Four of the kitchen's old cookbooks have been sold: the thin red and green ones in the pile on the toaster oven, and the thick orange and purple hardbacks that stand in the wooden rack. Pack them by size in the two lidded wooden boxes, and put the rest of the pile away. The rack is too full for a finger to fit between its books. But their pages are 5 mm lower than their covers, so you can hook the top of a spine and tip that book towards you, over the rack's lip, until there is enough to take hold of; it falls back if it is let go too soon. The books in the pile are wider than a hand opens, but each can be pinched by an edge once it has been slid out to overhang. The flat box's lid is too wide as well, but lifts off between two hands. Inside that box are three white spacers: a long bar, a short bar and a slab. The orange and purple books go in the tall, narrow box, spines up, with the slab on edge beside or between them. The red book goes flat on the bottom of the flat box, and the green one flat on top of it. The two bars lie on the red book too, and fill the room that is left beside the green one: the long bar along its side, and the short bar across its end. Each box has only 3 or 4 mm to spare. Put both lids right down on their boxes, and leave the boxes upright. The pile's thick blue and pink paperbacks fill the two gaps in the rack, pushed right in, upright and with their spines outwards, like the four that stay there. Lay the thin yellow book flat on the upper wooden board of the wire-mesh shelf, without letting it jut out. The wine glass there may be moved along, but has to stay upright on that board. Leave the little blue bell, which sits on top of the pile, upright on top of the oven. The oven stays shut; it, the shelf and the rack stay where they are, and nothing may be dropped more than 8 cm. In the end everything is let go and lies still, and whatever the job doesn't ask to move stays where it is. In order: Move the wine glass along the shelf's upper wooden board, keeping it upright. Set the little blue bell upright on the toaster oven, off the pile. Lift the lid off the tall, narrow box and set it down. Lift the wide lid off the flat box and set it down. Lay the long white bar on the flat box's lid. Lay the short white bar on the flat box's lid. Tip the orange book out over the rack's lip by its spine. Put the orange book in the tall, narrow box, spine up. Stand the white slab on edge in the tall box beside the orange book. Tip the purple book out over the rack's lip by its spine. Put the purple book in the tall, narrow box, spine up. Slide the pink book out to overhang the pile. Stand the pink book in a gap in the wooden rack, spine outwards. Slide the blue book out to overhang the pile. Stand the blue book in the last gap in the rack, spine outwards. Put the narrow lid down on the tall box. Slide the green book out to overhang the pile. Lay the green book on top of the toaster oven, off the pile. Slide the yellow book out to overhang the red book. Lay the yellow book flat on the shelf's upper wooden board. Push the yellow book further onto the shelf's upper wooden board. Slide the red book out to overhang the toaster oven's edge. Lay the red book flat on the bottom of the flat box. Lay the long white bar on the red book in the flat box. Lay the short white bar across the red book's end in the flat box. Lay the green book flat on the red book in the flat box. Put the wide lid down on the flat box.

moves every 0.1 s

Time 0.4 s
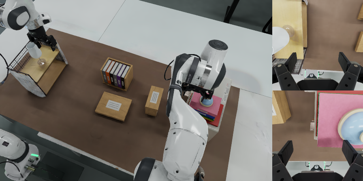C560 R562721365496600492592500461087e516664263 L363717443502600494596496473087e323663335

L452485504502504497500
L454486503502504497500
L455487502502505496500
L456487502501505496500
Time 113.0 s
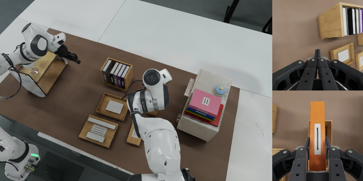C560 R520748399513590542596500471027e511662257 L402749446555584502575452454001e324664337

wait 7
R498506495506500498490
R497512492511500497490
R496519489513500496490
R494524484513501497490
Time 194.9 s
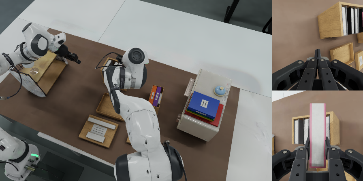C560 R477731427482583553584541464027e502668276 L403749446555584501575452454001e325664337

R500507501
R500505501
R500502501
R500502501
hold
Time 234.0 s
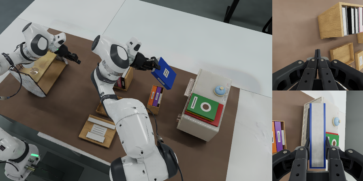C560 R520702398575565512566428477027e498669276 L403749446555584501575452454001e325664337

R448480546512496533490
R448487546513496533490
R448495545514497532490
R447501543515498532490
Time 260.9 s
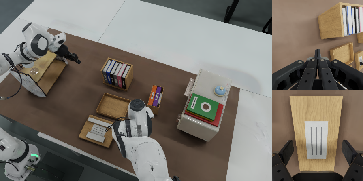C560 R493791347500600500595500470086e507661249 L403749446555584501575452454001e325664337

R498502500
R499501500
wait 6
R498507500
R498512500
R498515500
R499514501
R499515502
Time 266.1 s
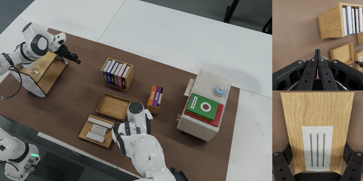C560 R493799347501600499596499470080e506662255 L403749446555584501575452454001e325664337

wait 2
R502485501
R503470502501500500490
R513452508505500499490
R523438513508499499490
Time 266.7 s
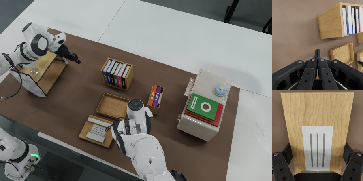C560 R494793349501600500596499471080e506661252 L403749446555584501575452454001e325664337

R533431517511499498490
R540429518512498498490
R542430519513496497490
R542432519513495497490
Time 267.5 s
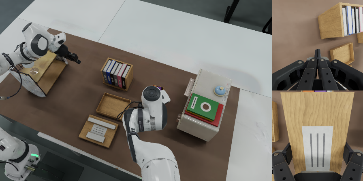C560 R515756364506598521596500472080e509661235 L403749446555584501575452454001e325664337

R521485529499496503490
R516499536496497505490
R512510543493498508490
R510514544492498508490
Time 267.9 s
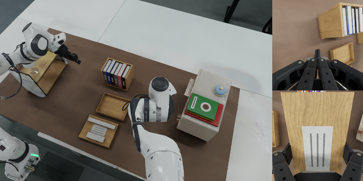C560 R520753371503598519596502472080e510661243 L403749446555584501575452454001e325664337

R510520548491498509490
R508524551490498510490
R507526551489498511490
R506522543491498510490
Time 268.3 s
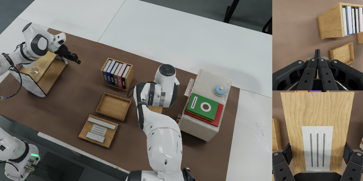C560 R522757381497599510596506472080e510662259 L403749446555584501575452454001e325664337

R505520539493498509490
R504517534494498508490
R502513530495498508490
R501511527496497507490
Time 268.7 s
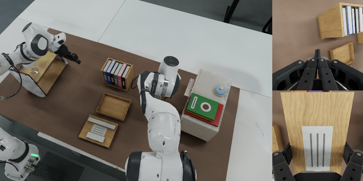C560 R524762390491600502595509470080e511667274 L403749446555584501575452454001e325664337

R501510524497497507490
R501510521498497507490
R500509518498498507490
R500509517498498506490
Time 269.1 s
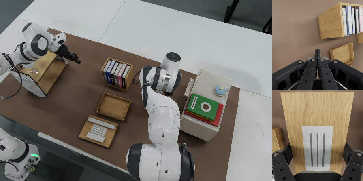C560 R525764394488599498595511470080e511670280 L403749446555584501575452454001e325664337

R500508517499498506490
R499509517499498506490
R499508514499498506490
R499507511500497505490
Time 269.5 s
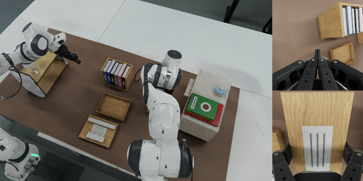C560 R526765396487599496594511469080e512672284 L403749446555584501575452454001e325664337

R498506510501497505490
R497505508501497505490
R497504507501498505490
R497504506501498505490
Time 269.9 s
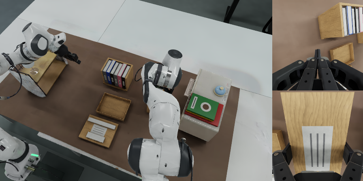C560 R525765397485599496595513470080e512673285 L403749446555584501575452454001e325664337

R499504506501498503490
R499504504
R499502503
R498501501
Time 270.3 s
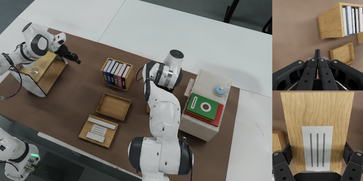C560 R525767398483598496595515472080e512674287 L403749446555584501575452454001e325664337

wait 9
R500502499
R500505499
R500506499
R500509499
R501512499
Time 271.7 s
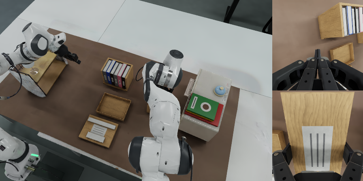C560 R525767398483598496595515472080e512674287 L403749446555584501575452454001e325664337

R501513500
R501511500
R501509501
R500507502
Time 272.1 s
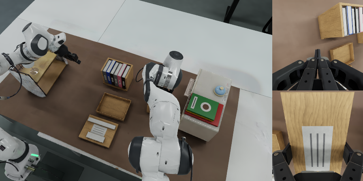C560 R525769398483598496595515472080e512674287 L403749446555584501575452454001e325664337

R500506502
R500506502
R501506502
R501505501
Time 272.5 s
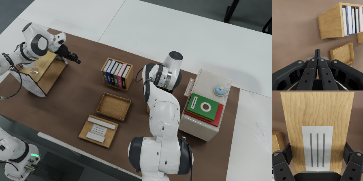C560 R525769398483599496595515472080e512674287 L403749446555584501575452454001e325664337

R501504501
R500502501
hold
hold
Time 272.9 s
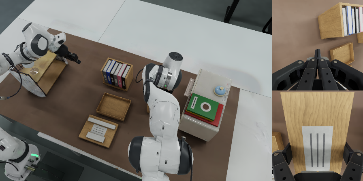C560 R525770398483599496595515472080e512674287 L403749446555584501575452454001e325664337

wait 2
R497500498
R495500496
R493500495
R492499493
R491498491
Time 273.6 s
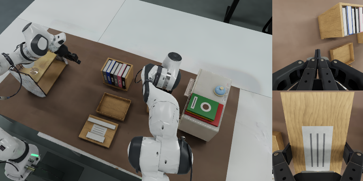C560 R524771398483599496595515472080e512674287 L403749446555584501575452454001e325664337

R491497490
R493496490
R495495490
R495494491
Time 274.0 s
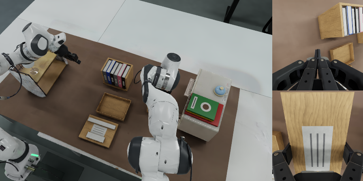C560 R523772398483599496595515473080e512674287 L403749446555584501575452454001e325664337

R495494491
R495494492
R496494492
R497495494
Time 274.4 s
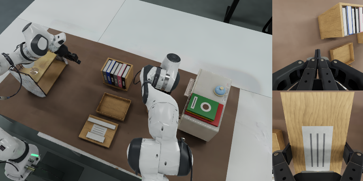C560 R522771396483599496595515473080e511673286 L403749446555584501575452454001e325664337

R498497496
R499499498
hold
hold
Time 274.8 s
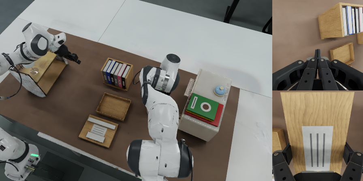C560 R521770395483598497595515472080e511672284 L403749446555584501575452454001e325664337

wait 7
R501505500500500495490
R501509500502500489490
R501509500502500490490
R500510500503499490490
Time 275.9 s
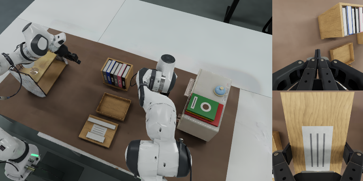C560 R521772396491600497595508471080e510672284 L403749446555584501575452454001e325664337

R502508499503499491490
R502506499503499491490
R502506499503499493490
R502506499502499496490
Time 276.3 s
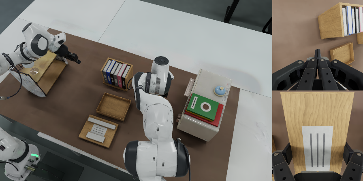C560 R521775396498600498596501472080e509672284 L403749446555584501575452454001e325664337

R502506499502499498490
R502504500
R503502500
R503501500
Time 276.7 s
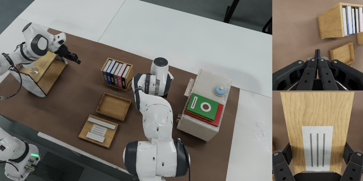C560 R521776395499600498596501472080e509672284 L403749446555584501575452454001e325664337

R503500500
R503500500
R503500500
R503500500
R502499500
R502498499
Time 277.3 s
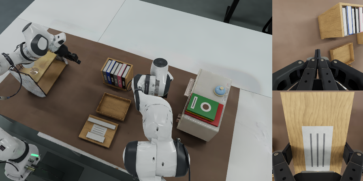C560 R521777396499600499596500473080e508672284 L403749446555584501575452454001e325664337

R502498499
R502498499
R502499500
hold
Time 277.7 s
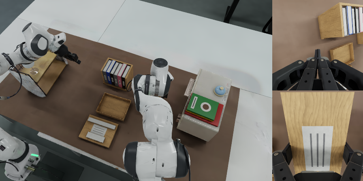C560 R522776395500600500596500473080e508672283 L403749446555584501575452454001e325664337

hold
hold
R501501500500500500514
R501501500500500500508
R501501500500500500508
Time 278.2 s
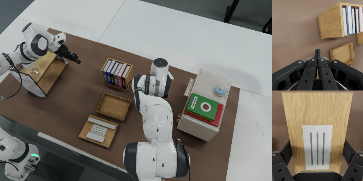C560 R522776395500600500596500473085e508672283 L403749446555584501575452454001e325664337

hold
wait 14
R500486500
R500472500
R507458497
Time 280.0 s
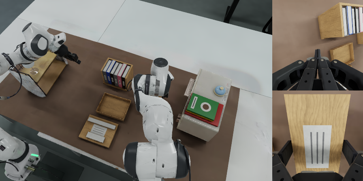C560 R522774396500600501596500473087e509671282 L403749446555584501575452454001e325664337

R514448492
R529444485499500502486
R542443479499500503486
R553444475498500504476
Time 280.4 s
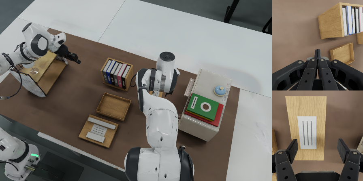C560 R529759392499600501596501473073e510668276 L403749446555584501575452454001e325664337

R556445473498500505489
R554446473499500506479
R550446475499500507490
R547446476499500508480
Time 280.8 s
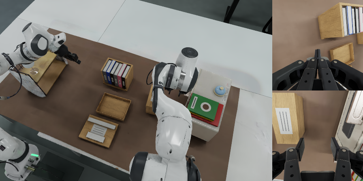C560 R547743384497600501596503473051e514666270 L403749446555584501575452454001e325664337

R546446477499500508490
R547446478500500508480
R547446479500500508489
R547446479500500508480
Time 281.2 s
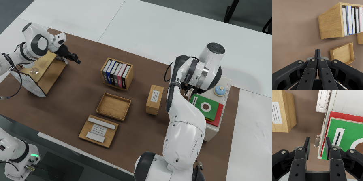C560 R563728376492600501596508473030e517665268 L403749446555584501575452454001e325664337

R547446480500500508489
R548450482500500507481
R549455485500500507490
R547470487499501506485
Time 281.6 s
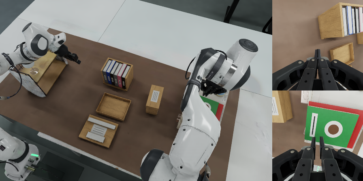C560 R576713367488599502595512473010e521666268 L403749446555584501575452454001e325664337

R545483488499501505493
R531494494499501504494
R526507493499502504500
R524515489500503504500
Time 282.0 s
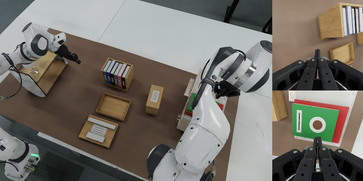C560 R589710361486599502594514470003e525668271 L403749446555584501575452454001e325664337

R519515490500503504500
R518523487501504503490
R516531487503505503497
R514537485503505503497
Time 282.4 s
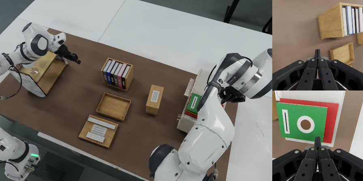C560 R597717357486599502593514465000e527668270 L403749446555584501575452454001e325664337

R511541480503505503500
R508539478504505502500
R506534479504505502500
R502524482503504502500
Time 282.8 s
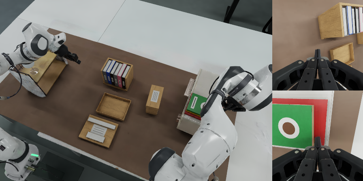C560 R602729352485599504590515460000e526666266 L403749446555584501575452454001e325664337

R499520486502503502500
R498517490502502501500
R498516493
R498515494
